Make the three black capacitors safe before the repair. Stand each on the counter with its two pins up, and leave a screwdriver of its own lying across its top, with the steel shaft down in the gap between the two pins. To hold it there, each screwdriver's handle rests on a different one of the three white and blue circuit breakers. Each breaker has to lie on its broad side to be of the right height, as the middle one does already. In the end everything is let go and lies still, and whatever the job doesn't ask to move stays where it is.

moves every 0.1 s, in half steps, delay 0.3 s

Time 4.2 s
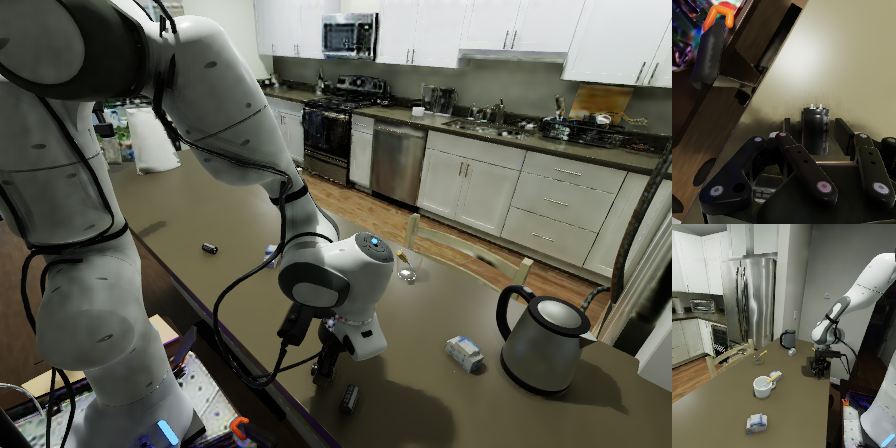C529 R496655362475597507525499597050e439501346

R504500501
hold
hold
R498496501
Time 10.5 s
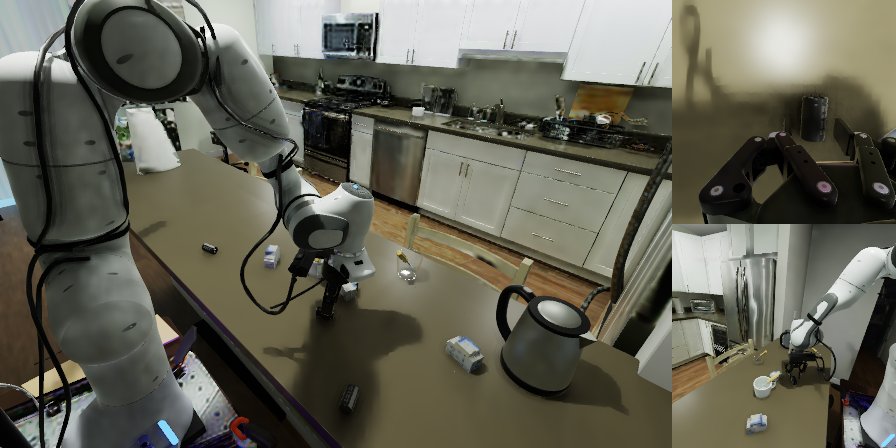C529 R500652403492600501523501597050e439503358

R494492506495504457500
R498492507495504457500
R501492508495504455500
R502492512496504453500
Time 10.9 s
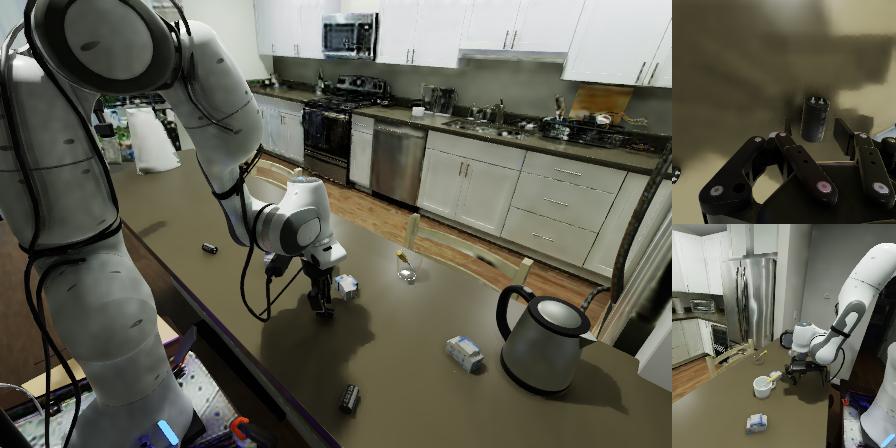C529 R498651403516599494522502598050e434501355

R503496509495504457500
R506498511496504463500
R507496514498504475500
R509496514498502484500
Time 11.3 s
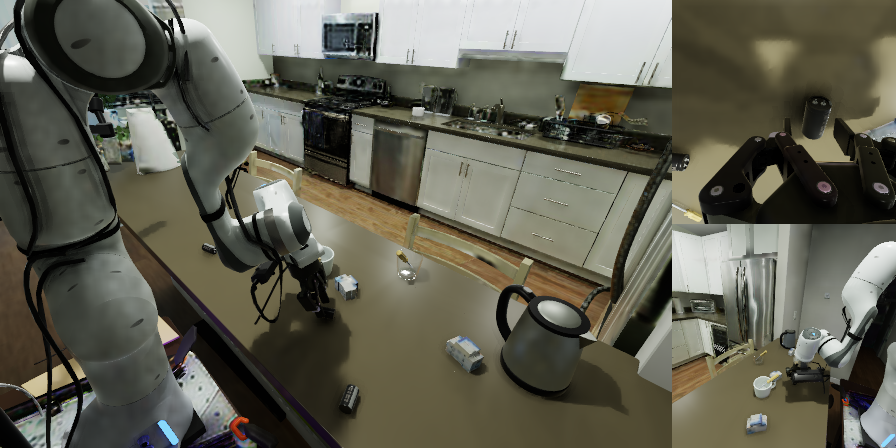C529 R497651403537593491522501598050e433501354

R511498513499500490500
R511498513500500494500
R511498513
R509498514
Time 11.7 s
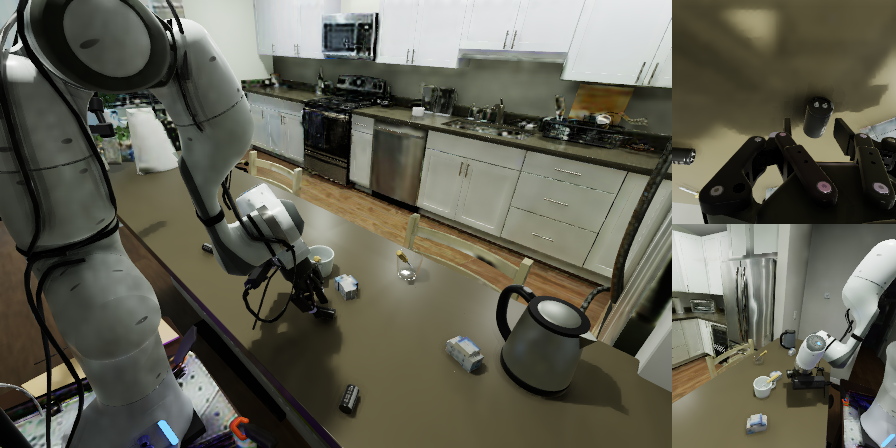C529 R496651403546588489524500597050e432501355

R509498514
R505502509
R504504505
R503506501
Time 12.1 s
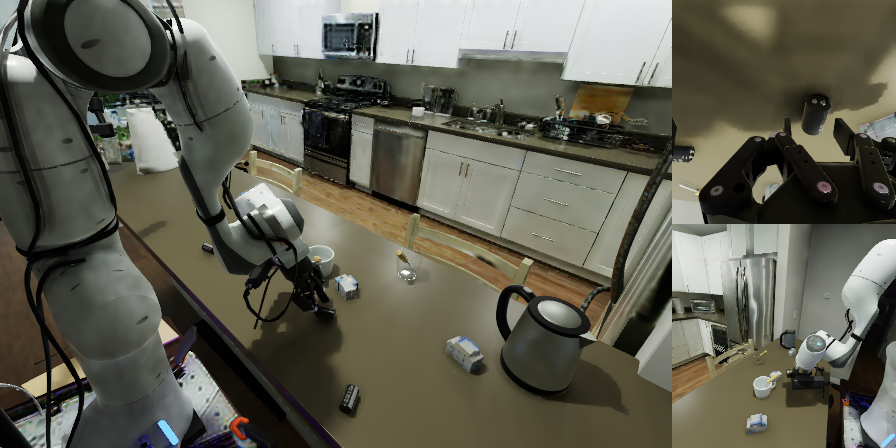C529 R497650404548587489524500597050e432501355

R502508499
R501508497
R499506498
R499504498
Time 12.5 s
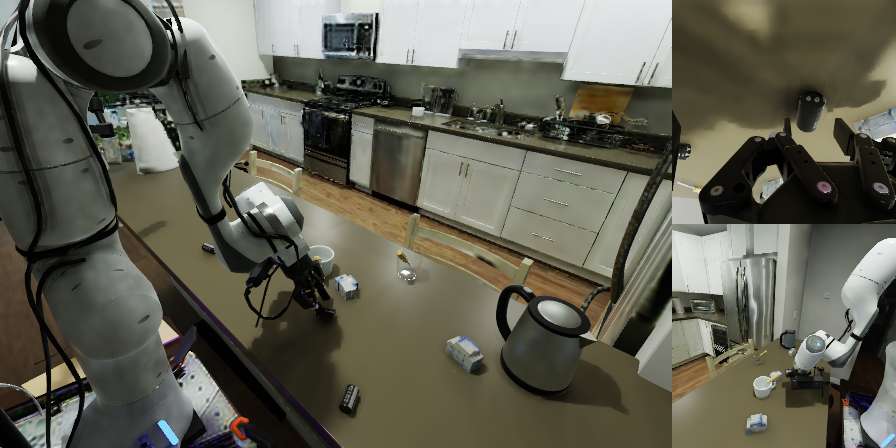C529 R498649405549587489523499597050e432501355

hold
hold
hold
hold
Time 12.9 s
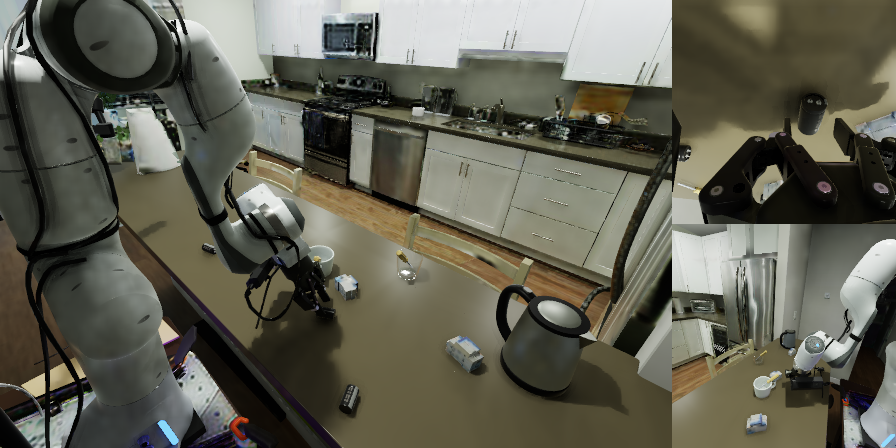C529 R498650404548587488524500597050e433501356

R501510502500502500500
R504520501
R504530501
R504536501
R503530501
R501520504
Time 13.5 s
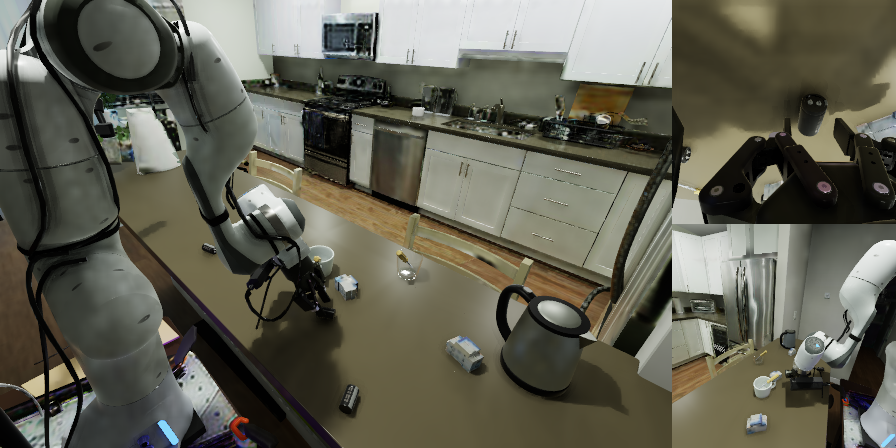C529 R498652404549586488524500597050e434502357

R499512504
R499504504
R499502504
R497502503
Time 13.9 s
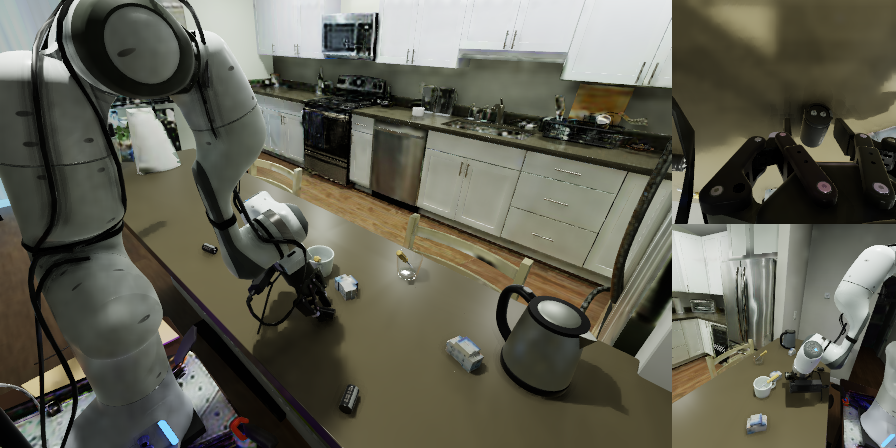C529 R499655404549586487525500597050e437503360

R497502503
R497502503
R497502503
hold
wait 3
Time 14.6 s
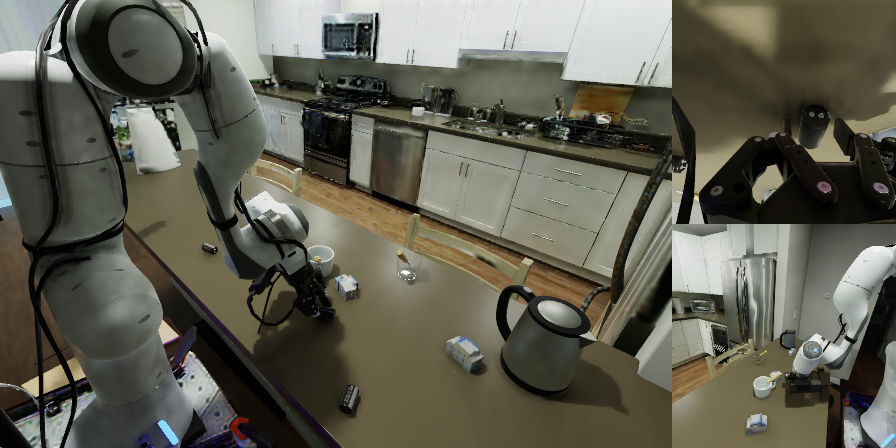C529 R498655405549587488525500597050e437503361

hold
R500500500500502500460
R501500497500502500460
R499498498500502500460
R499498498500502500463
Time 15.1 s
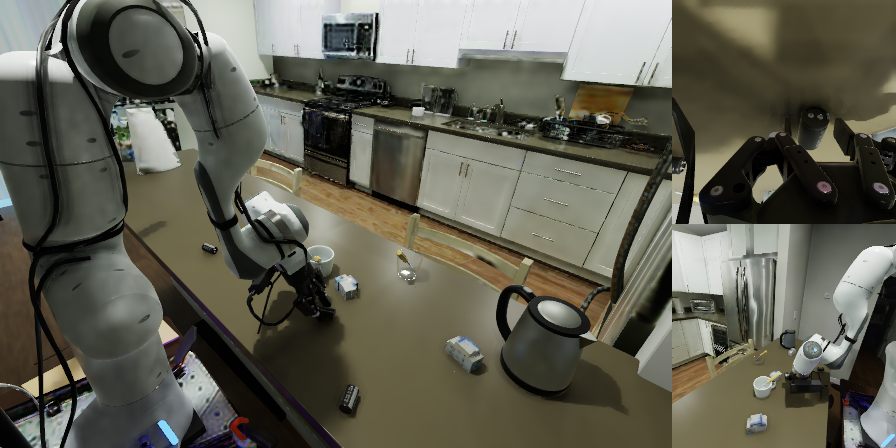C529 R498655405548587488525500597049e437503361

R499498498500502500472
R499498498500500500472
R499482498500500500472
R499466498
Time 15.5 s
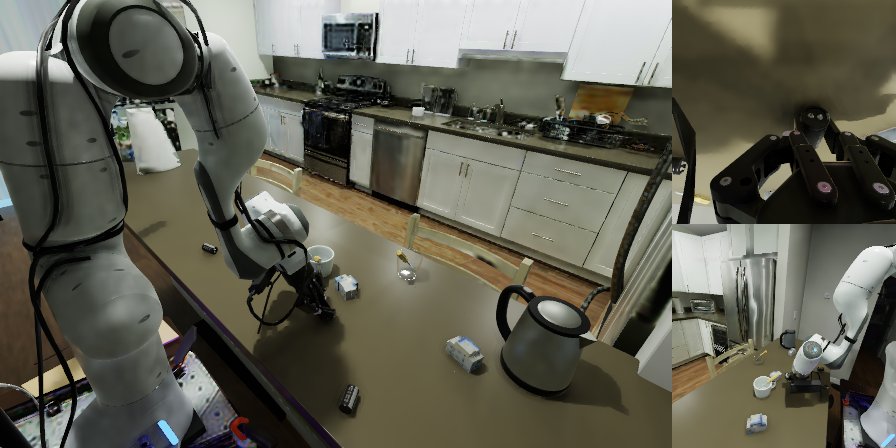C529 R498655405548587488525500597028e437503361

R504440499502502506490
R508414497502504512490
R515416495507506525490
R519428489511510536490
R522454484515512543490
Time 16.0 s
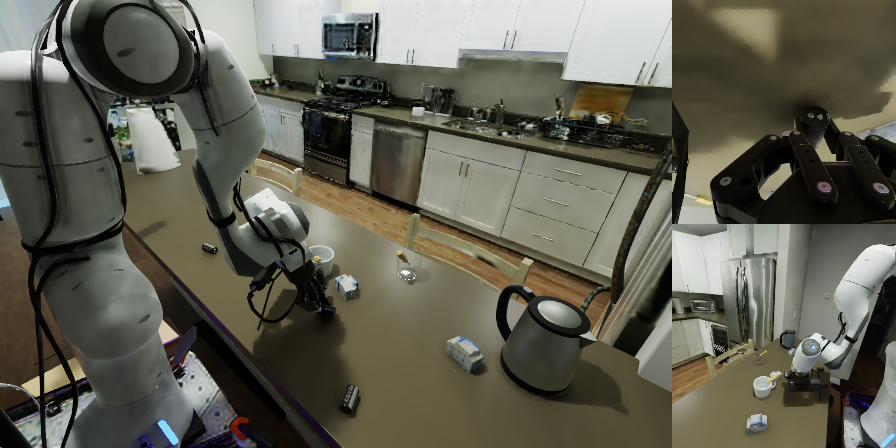C529 R499652406545588487529500596028e435502358

R522474484519512546490
R524486489522512550490
R528490496522512551490
R534494501527516558490
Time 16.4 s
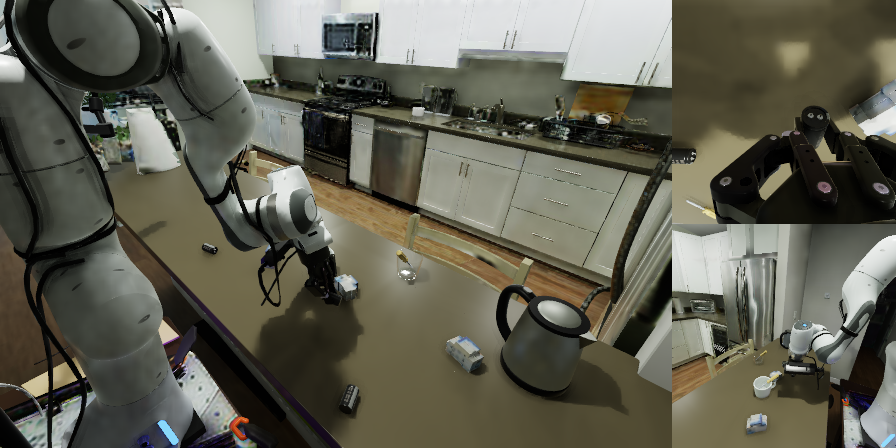C529 R502644406528595489537500593028e432500353

R538498506532520567490
R546500511539522575490
R557500512547524579490
R567500515553526579490
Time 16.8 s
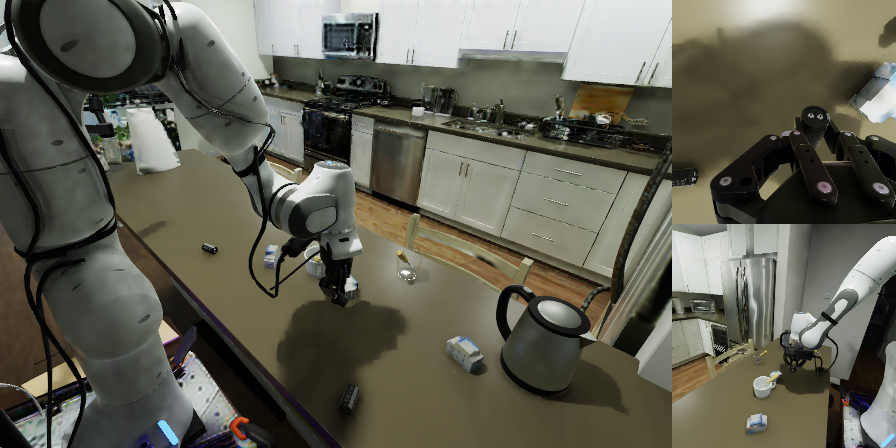C529 R507642405497600504549498587028e436502354

R572502517559526577490
R574504518563526575490
R575508520568526572490
R560526521559522560490
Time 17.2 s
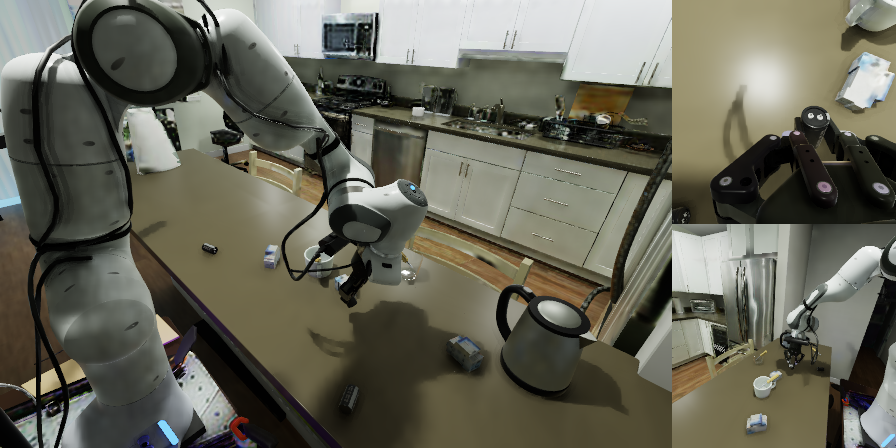C529 R514641405463587531564500577028e450508358

R547542519550516546490
R526548520533508529490
R511542526523500517490
R502526525513498508490
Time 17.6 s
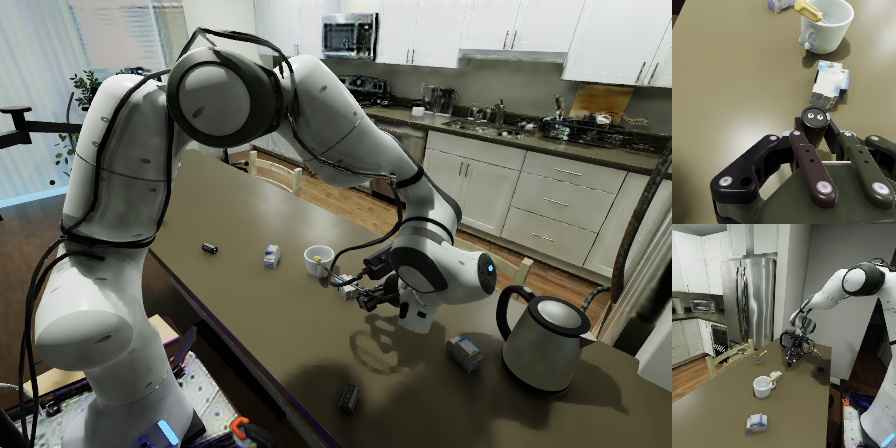C529 R522642405448563558574501567028e467519360

R502512523510496505490
R500500517510498503490
R500498513510498503490
R499496509508498504490
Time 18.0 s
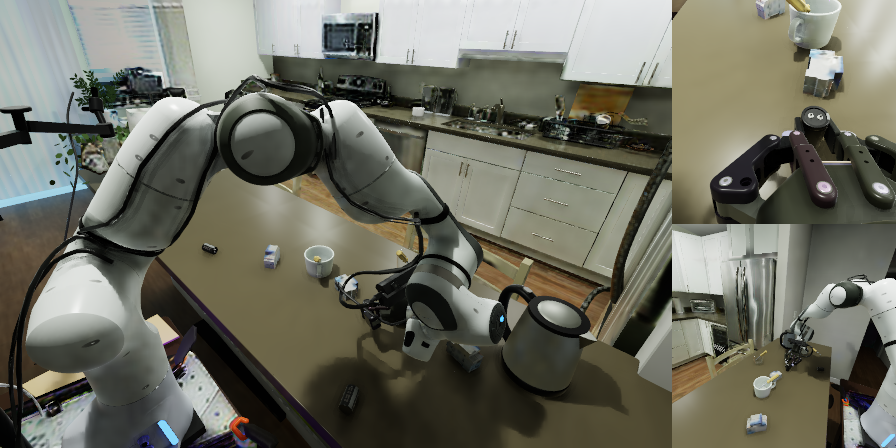C529 R524652406444553564576502565028e478529360

R498496507507498502490
R498496507507498502490
R496496508507498502490
R496494508507498502490
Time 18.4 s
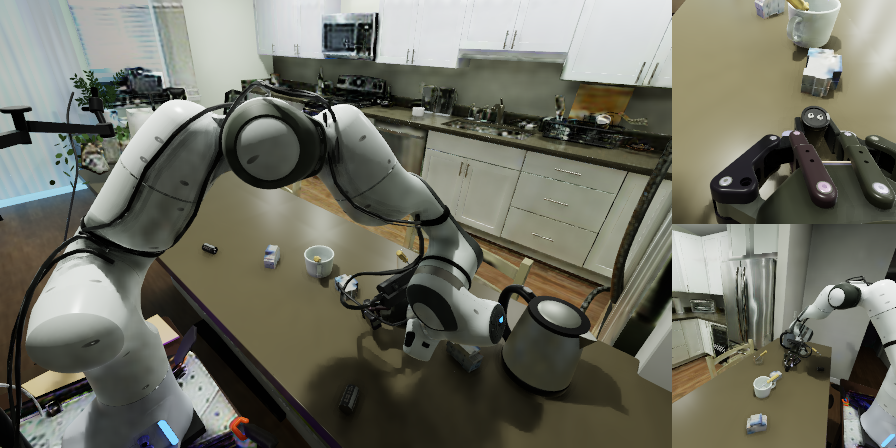C529 R524652407444553564576501565028e479531361

R496494508507498502490
R498494505507500502490
R499494504505500502490
R499494503
R500496500
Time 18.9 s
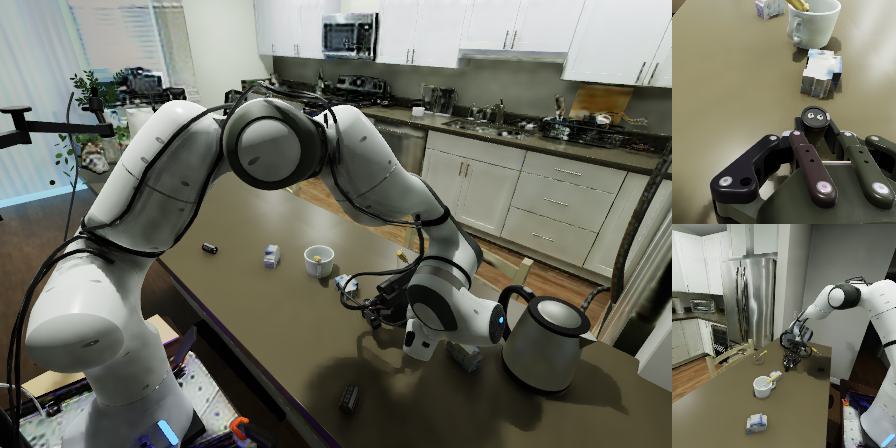C529 R524652407444552565575500566028e479531361

R500496500
hold
hold
hold
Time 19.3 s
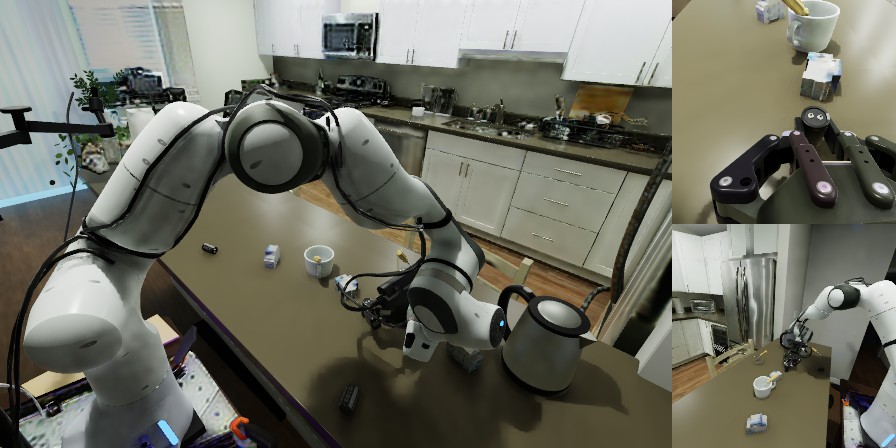C529 R524652407443550565576500565028e480531360

hold
R498498501500500500522
R500498500500500500522
R500498500500500500522
R500498500500500500514
R507486491500500500505
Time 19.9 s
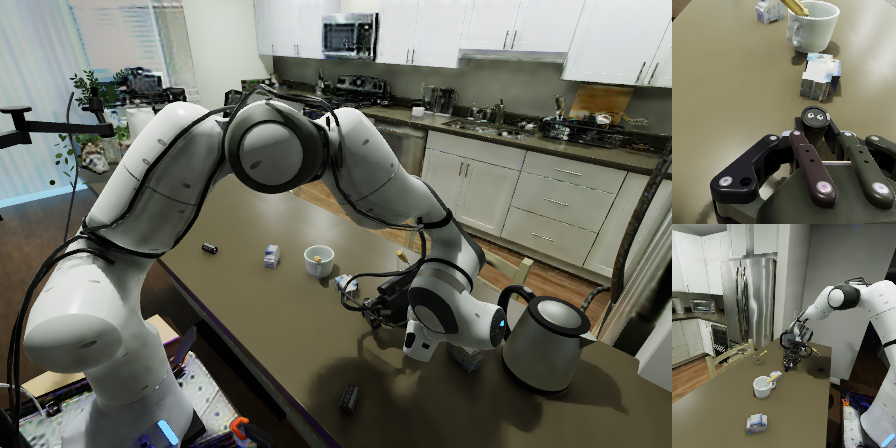C529 R524651408443550566576500566032e480531360

R515472482
R534442471494506494500
R550414461490512489500
R555408493471530472500
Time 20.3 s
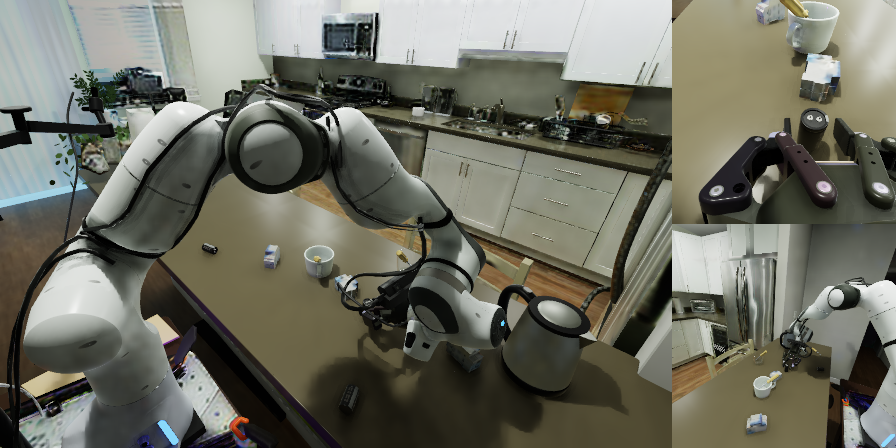C529 R525651408443549566575500566050e480531360

R550410529456544458500
R533426565440558449500
R510436590433564447500
R495446593430568453500
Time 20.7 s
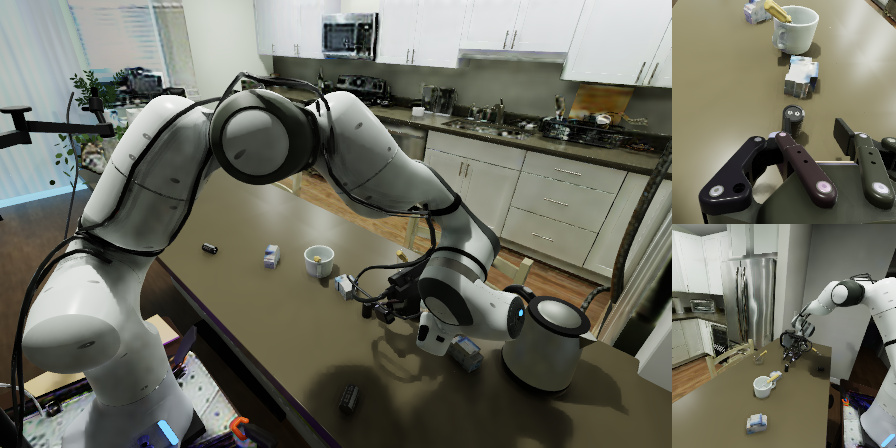C529 R534642405453557567580496560051e475526358

R489456578432566458500
R487470541451550471500
R497474529457546475500
R509480514461544480500
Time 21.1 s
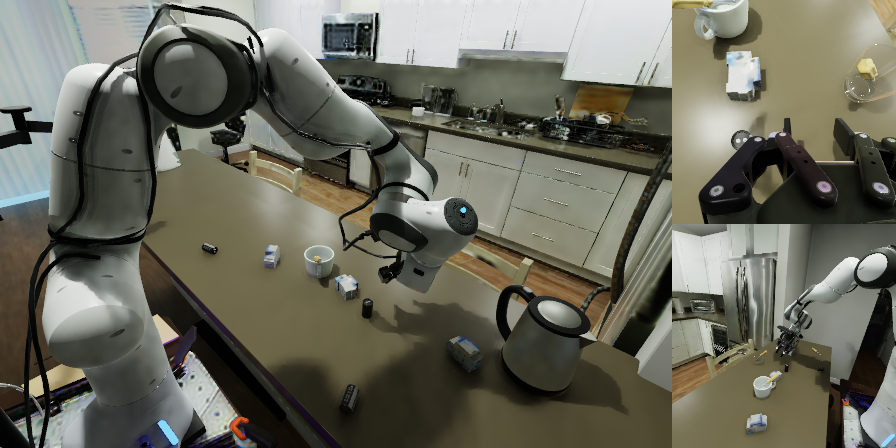C529 R541633422494587549594489532051e454511362

R515484505469536483500
R514478523469536483500
R510480518476528487500
R517476530469534485500
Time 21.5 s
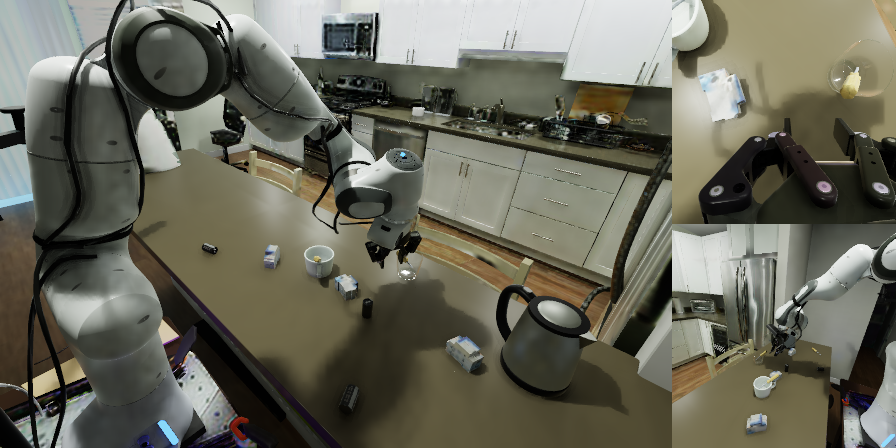C529 R542630427511595528597484516051e446507365

R526472548461542484500
R524478544464536487500
R533474563455544486500
R538476565449550488500
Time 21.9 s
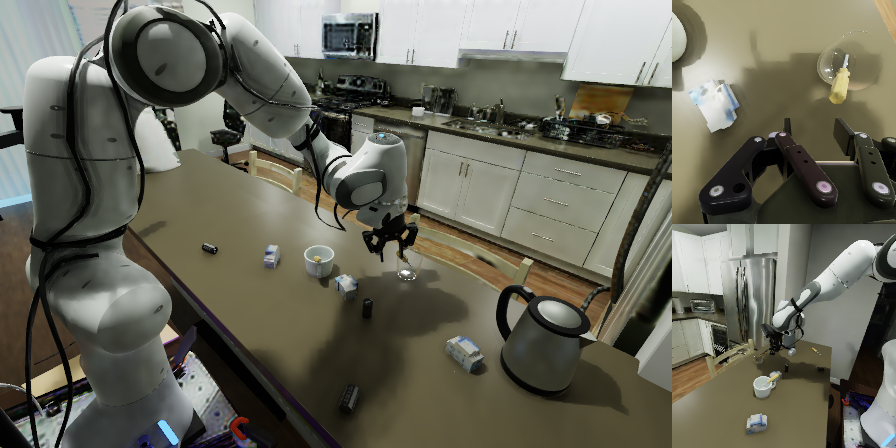C529 R542627430519598512598481503051e443508369

R546472571443554488500
R550474576445552488500
R553480572447546489500
R551490560452540489500
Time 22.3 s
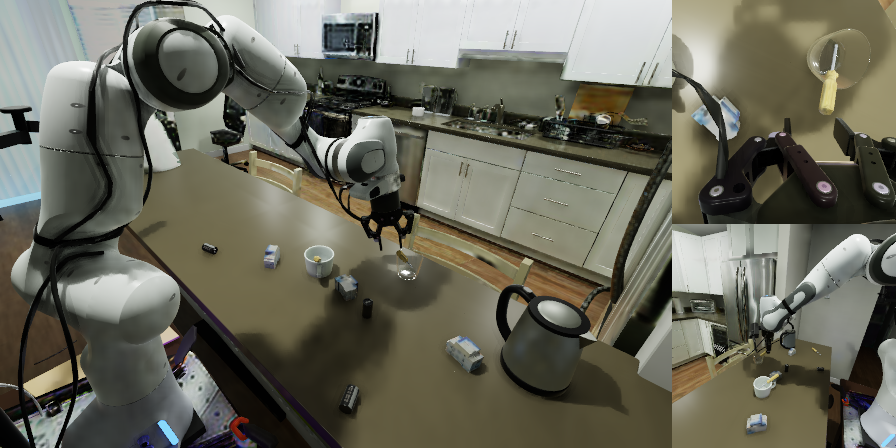C529 R543623438519597485597479485051e443514380

R550496550456536490500e549670621
R542514536466530493500e545658597
R536526523473522495500
R526524520481512494500
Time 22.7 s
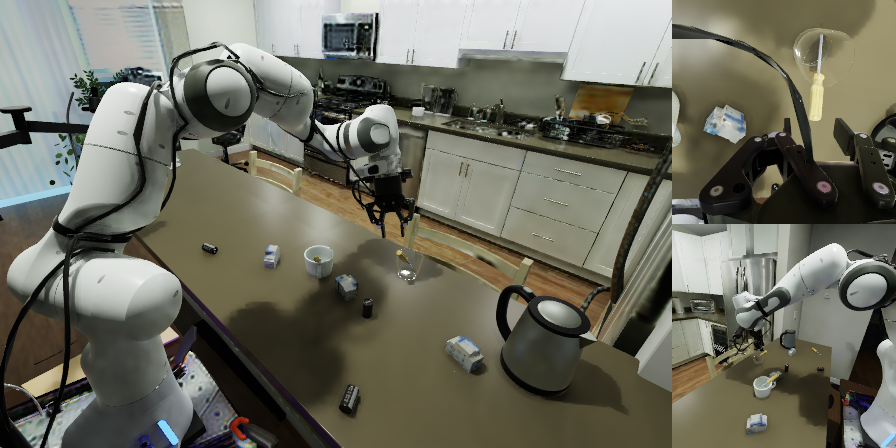C529 R546621445514590459591472470051e448529396

R518514521489506493500
R514500521495502493500
R509490518
R505486515
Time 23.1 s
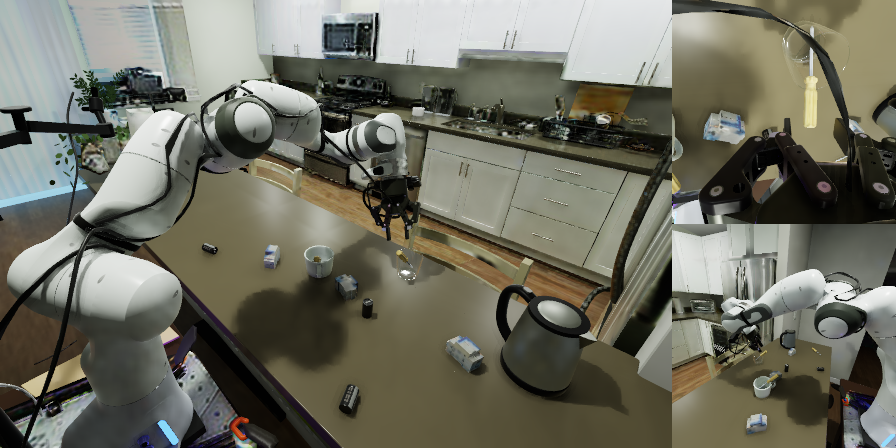C529 R549625445509585448588469465051e452543404

R503488514
R501492510
R500498506
R501504502
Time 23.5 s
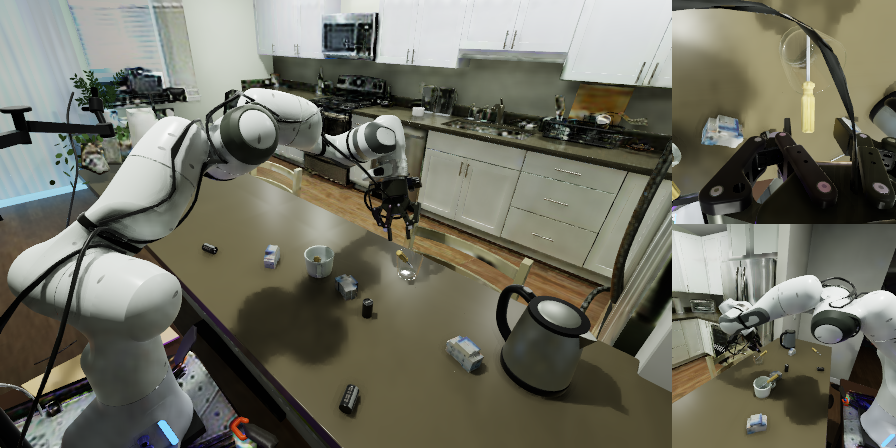C529 R550624447511584447587467465051e453546405

R500504500
hold
hold
hold
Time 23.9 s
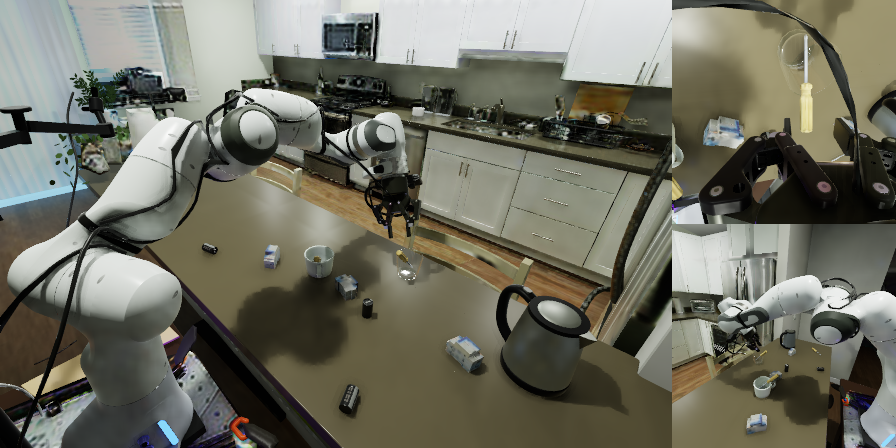C529 R550624448511584447587466464051e453547406

hold
hold
hold
hold
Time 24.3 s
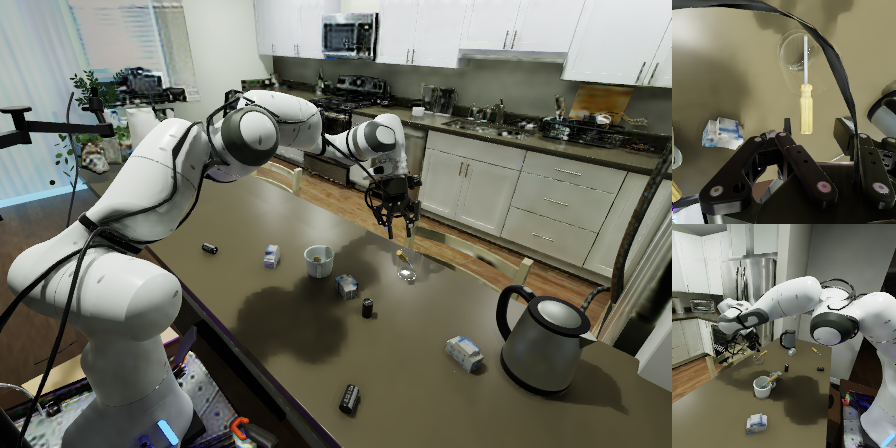C529 R550624448512584447587466465051e453547406

hold
R501506496
R501512491501496502500
R506528481
R509544471501492502500
R511554466501492502500e474496511
R510556462501492502500e471498514
R506546468500492500500
R507538476500492500500
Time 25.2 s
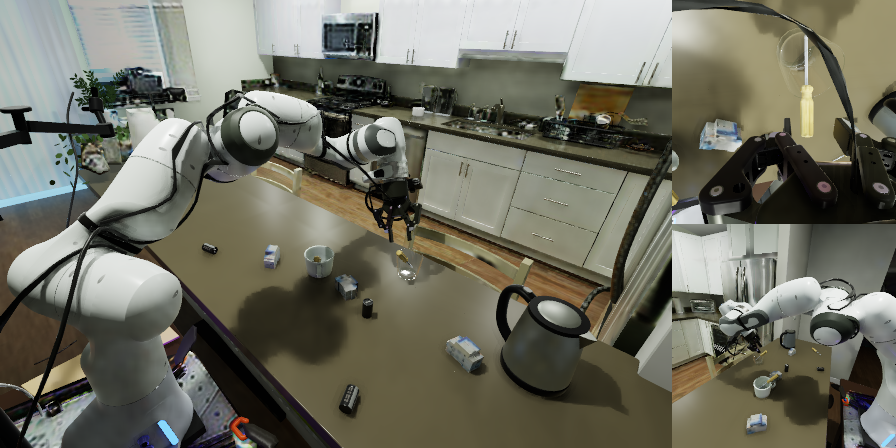C529 R551628445511584447587466465051e453548406

R504526486500492500500
R506516492501492502500
R506510494503492501500
R505508496503492501500
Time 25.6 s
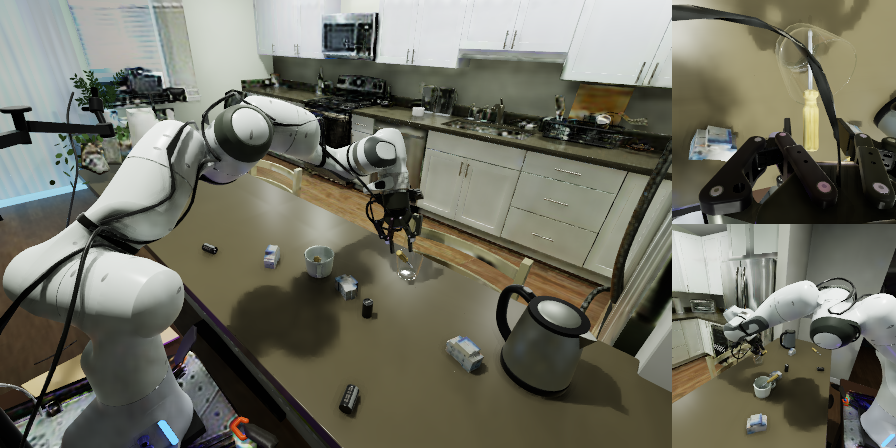C529 R552633442511584446587465465051e450548408

R506508498503492501500
R504508499503492501500
R501506497
hold
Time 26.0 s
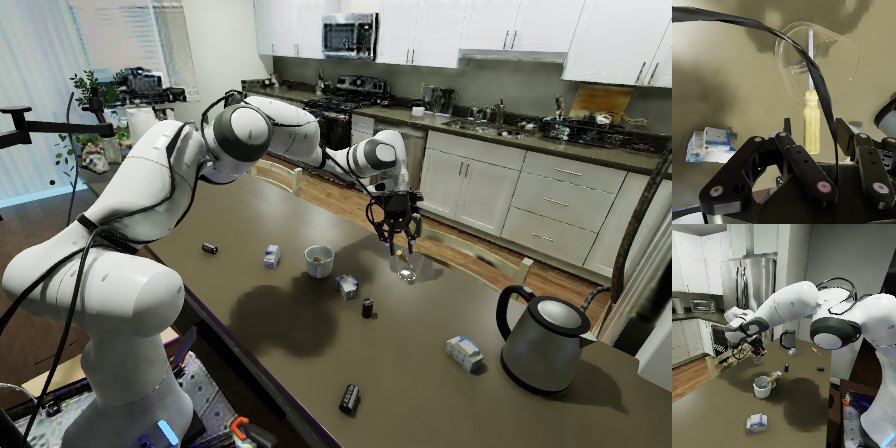C529 R552634441512583446587465465051e450548408

hold
R496496499
R496494501
R496494501
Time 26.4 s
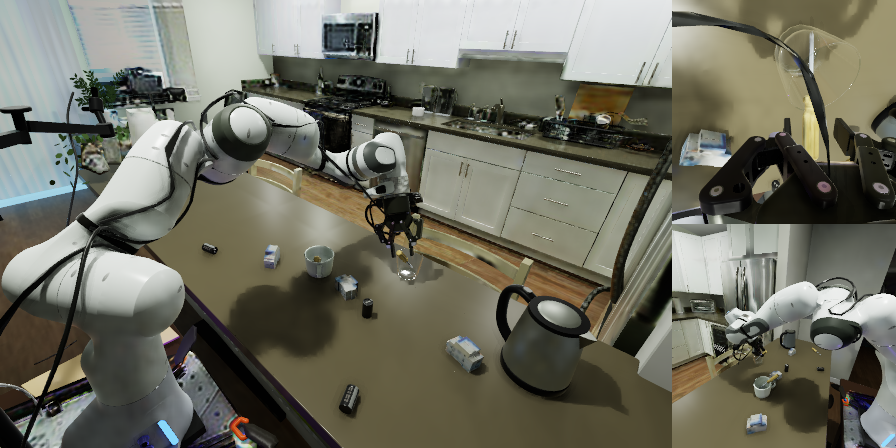C529 R553636441514584447588465468051e449548408

R498496501
hold
hold
hold
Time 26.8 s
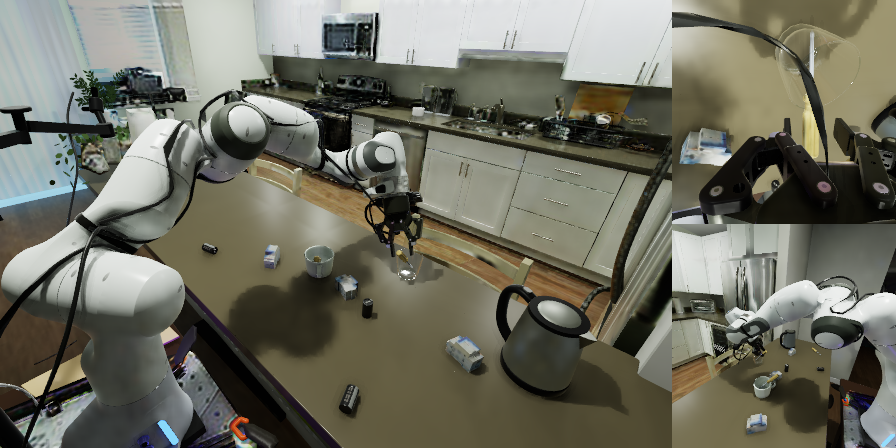C529 R552635441513584448588466468051e449547408

hold
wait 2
R501502502500500500460
R501502502500502500460
R501502502500502500460
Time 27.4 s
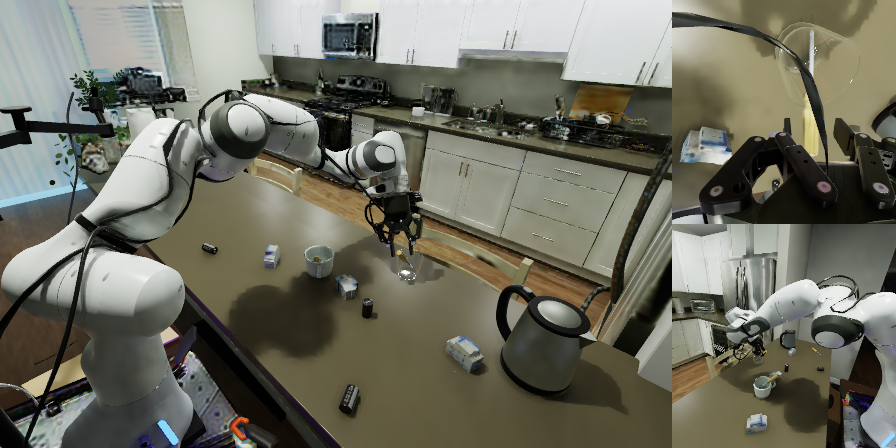C529 R552634441513584448588466468051e449547408

R501500502500502500463
R503500501500502500474e491518512
R503500501500502500484e490520514
R499484496497500499484
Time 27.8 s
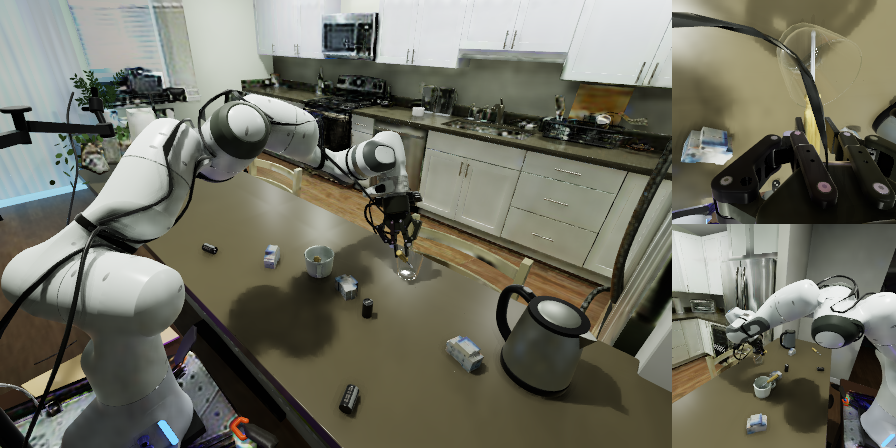C529 R552635441513584448589466468017e449547408

R497466492493498498484
R490428484493498498490
R484392480
R474364473501482502490
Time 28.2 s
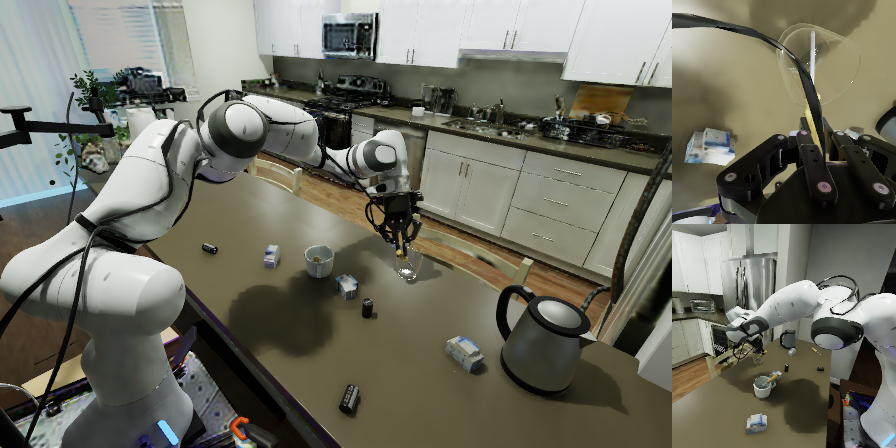C529 R552634441513585449588467466017e447546408

R461346469507466502490e411376453
R452376466513442506490e389346427
R442416468518422509490
R437470467519408512490
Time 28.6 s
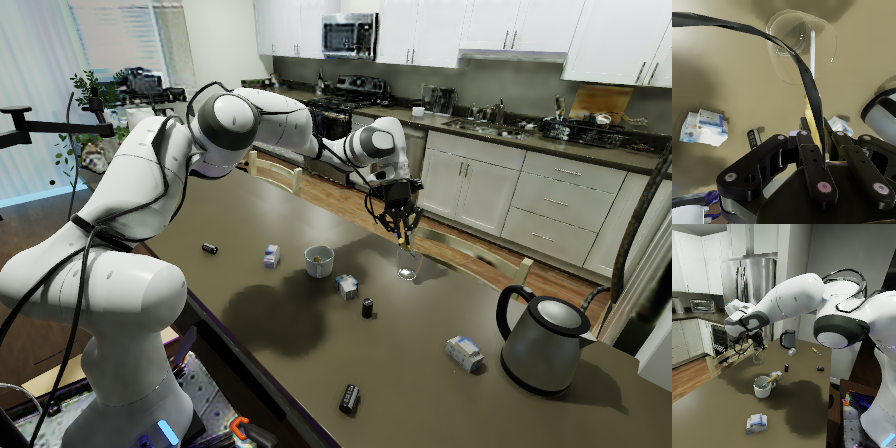C529 R552618440517584448589465473017e442540406

R434508468521400516490
R432528471523396522490
R434532476523392524490
R438528480522392526490
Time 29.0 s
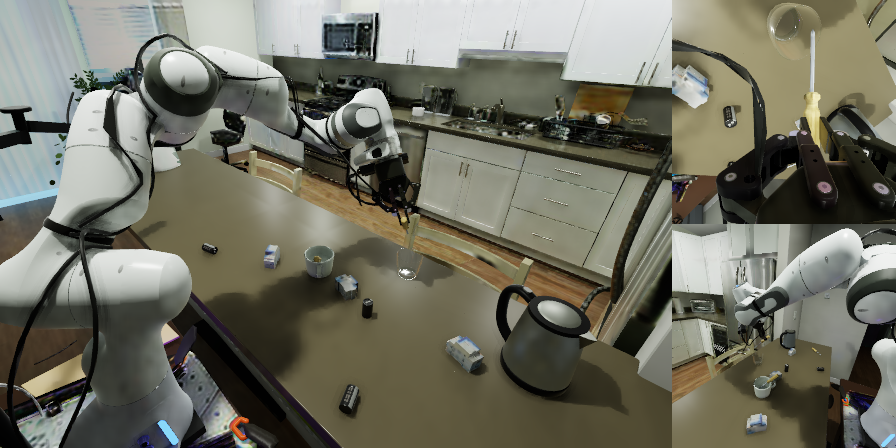C529 R549607438534587464594466508017e431522396

R440520485522390526490
R440514493520390527490
R446510498518392528490
R453506498516394526490
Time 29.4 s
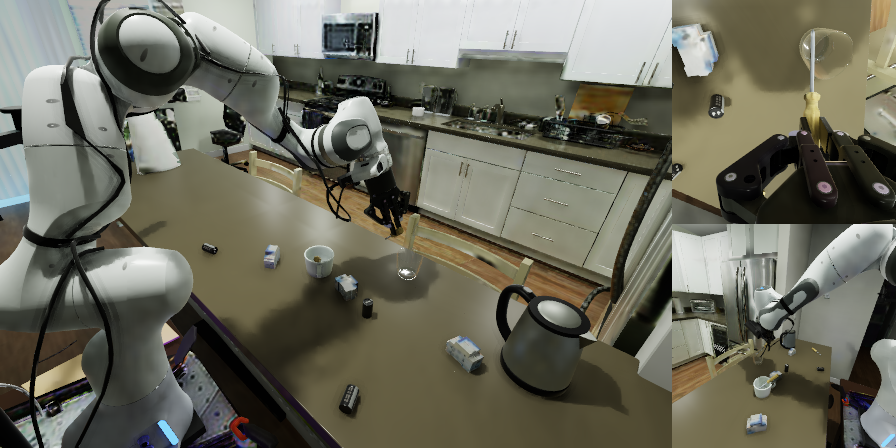C529 R544612435537592486584474547017e429510381

R461504497512398523490
R476500498510422516490
R475504494506422517490
R470510494500416519490
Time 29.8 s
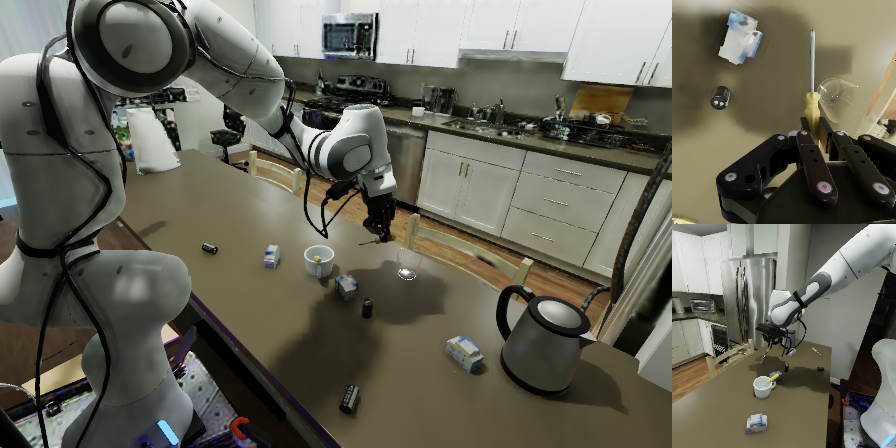C529 R536616434521597510548481586017e433505368

R468512492497404522490
R474510492495398523490
R482512491490398520490
R487518492486396520490
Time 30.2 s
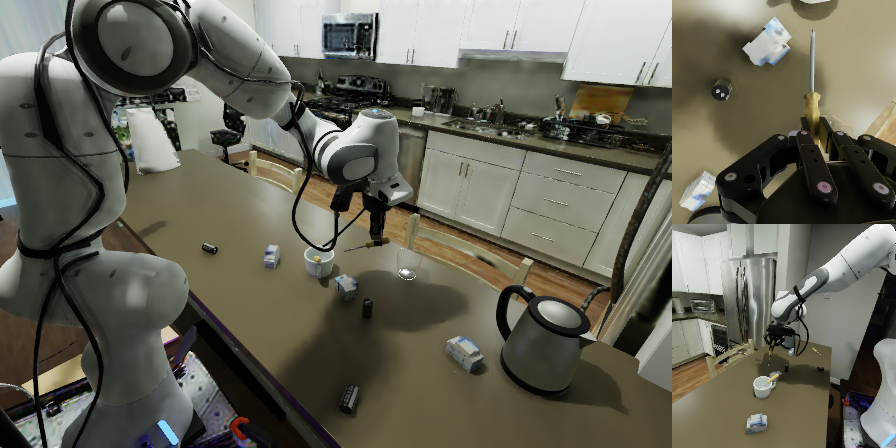C529 R531619433506598518511482598017e436505366

R488526491483396517490
R491530493478396516490
R492532490475396513490
R495532485471396508490e530538555
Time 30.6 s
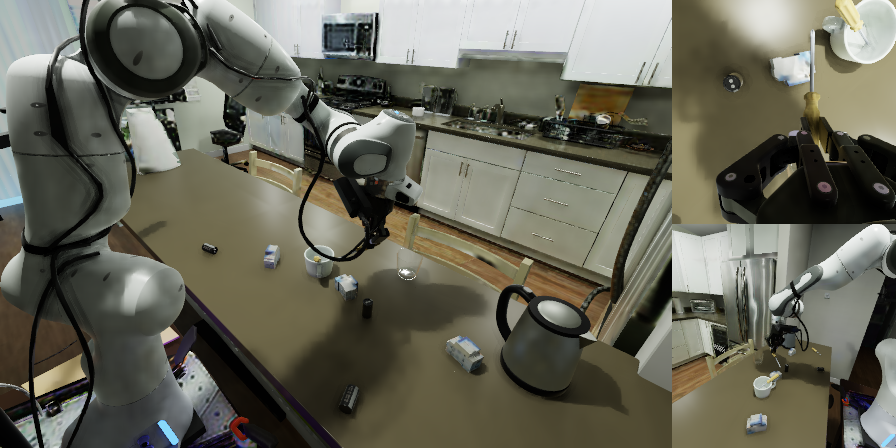C529 R524620432487598512462484591017e438507369

R496530482470396504490e522532545
R495528479470398504490
R494526477471398502490
R494524477470398498490
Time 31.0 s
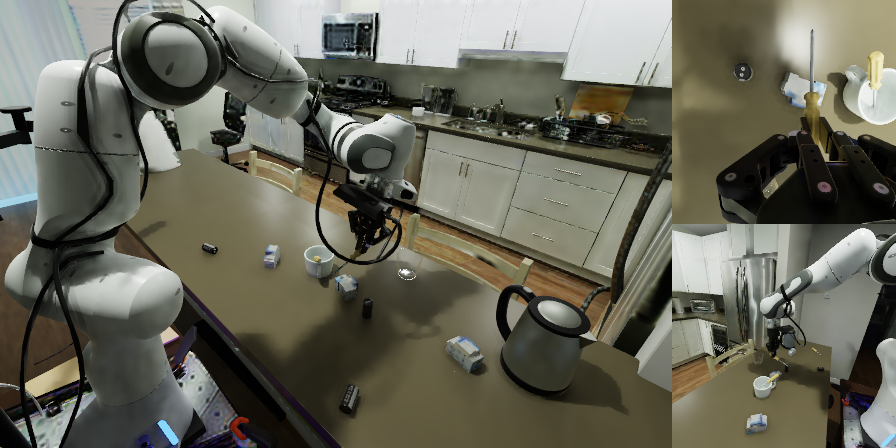C529 R520625431480598492421489561017e441510376

R492526477470398494490
R486530477469398492490
R487542481474400488490
R487550481478402486490
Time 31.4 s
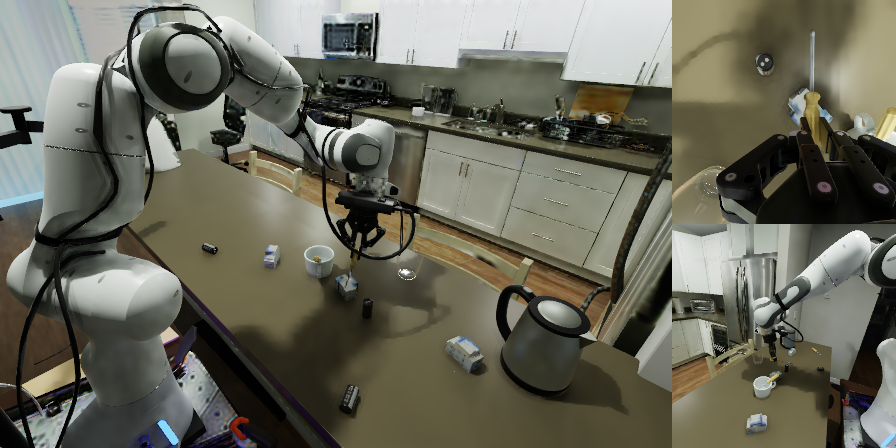C529 R517629429488596473402493521017e441512380

R492556484485420488490
R497558484490438491490
R502536487495462493490
R508516487499478496490
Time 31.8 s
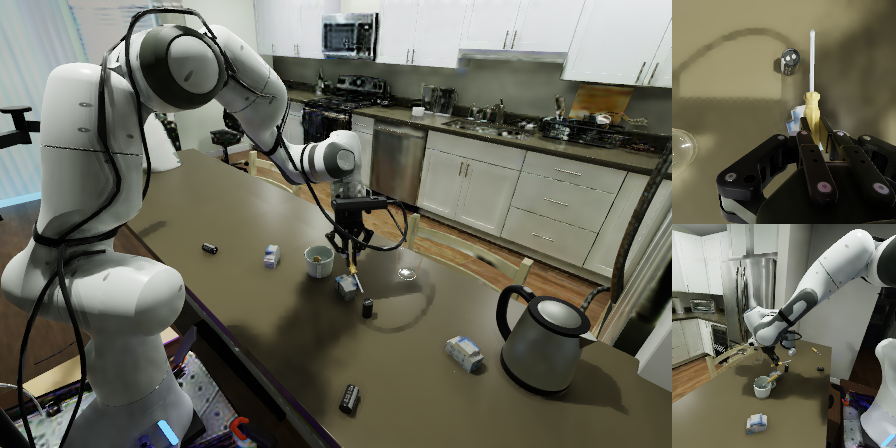C529 R514636428510591459404498472017e437512382

R512502492501488496490
R513494495501492497490
R511492496501494497490
R511492494
